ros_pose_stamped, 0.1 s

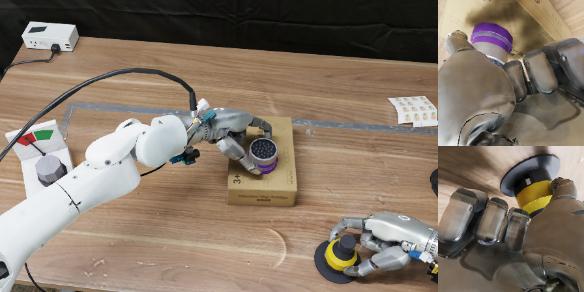R 397 -158 32, -21 58 -78, -93 -37 -2, 53, tips -47 -135 234, -45 -201 235, -13 -144 130, 6 -146 130, 25 -150 123. L 578 20 96, -9 -49 -87, 98 -19 0, 80, tips -46 120 237, -47 212 236, -12 143 138, 9 144 134, 28 149 125. Camera 25 52 849, 60 6 -80, 9 -100 0
right_pose: {position: {x: 0.3966, y: -0.1582, z: 0.0321}, orientation: {x: -0.783, y: 0.528, z: 0.266, w: 0.192}}
right_gripper: {position: 0.0535}
right_thumb: {thumb_x: -0.0470, thumb_y: -0.1347, thumb_z: 0.2337}
right_index: {index_x: -0.0452, index_y: -0.2006, index_z: 0.2352}
right_middle: {middle_x: -0.0133, middle_y: -0.1441, middle_z: 0.1304}
right_ring: {ring_x: 0.0060, ring_y: -0.1456, ring_z: 0.1300}
right_little: {little_x: 0.0247, little_y: -0.1503, little_z: 0.1226}
left_pose: {position: {x: 0.5780, y: 0.0205, z: 0.0964}, orientation: {x: 0.744, y: 0.616, z: -0.198, w: 0.165}}
left_gripper: {position: 0.0797}
left_thumb: {thumb_x: -0.0464, thumb_y: 0.1195, thumb_z: 0.2371}
left_index: {index_x: -0.0468, index_y: 0.2116, index_z: 0.2359}
left_middle: {middle_x: -0.0122, middle_y: 0.1433, middle_z: 0.1382}
left_ring: {ring_x: 0.0087, ring_y: 0.1442, ring_z: 0.1339}
left_little: {little_x: 0.0285, little_y: 0.1492, little_z: 0.1251}

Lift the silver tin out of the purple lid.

right_pose: {position: {x: 0.3966, y: -0.1584, z: 0.0322}, orientation: {x: -0.783, y: 0.528, z: 0.266, w: 0.192}}
right_gripper: {position: 0.0114}
right_thumb: {thumb_x: -0.0469, thumb_y: -0.1344, thumb_z: 0.2337}
right_index: {index_x: -0.0452, index_y: -0.2004, index_z: 0.2352}
left_pose: {position: {x: 0.5780, y: 0.0202, z: 0.0965}, orientation: {x: 0.744, y: 0.616, z: -0.198, w: 0.166}}
left_gripper: {position: 0.0788}
left_thumb: {thumb_x: -0.0464, thumb_y: 0.1197, thumb_z: 0.2371}
left_index: {index_x: -0.0467, index_y: 0.2113, index_z: 0.2360}
left_ring: {ring_x: 0.0087, ring_y: 0.1441, ring_z: 0.1340}
